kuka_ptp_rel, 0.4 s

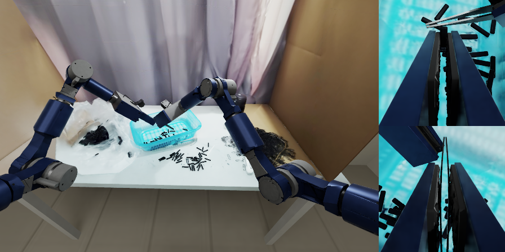R joints -36 117 81 -56 10 74 -25, 654 116 104, 45 54 -71, 77 -64 0, 5. L joints -146 -91 106 -68 -48 94 27, 668 163 87, 19 -64 -74, -85 -49 20, 3. Torso joints 342. Base. Head 0 40. Camera 115 1 522, 77 0 -64, 0 -100 0

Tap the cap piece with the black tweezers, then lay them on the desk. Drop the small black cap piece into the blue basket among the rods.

R: PTP_REL {A1 -0.03, A2 0.01, A3 -0.02, A4 0.03, A5 0.05, A6 0.07, A7 -0.01}
R: GRIP(0.0)
L: PTP_REL {A1 -0.24, A2 0.00, A3 0.00, A4 0.30, A5 -0.04, A6 -0.21, A7 0.11}
L: GRIP(16.2)
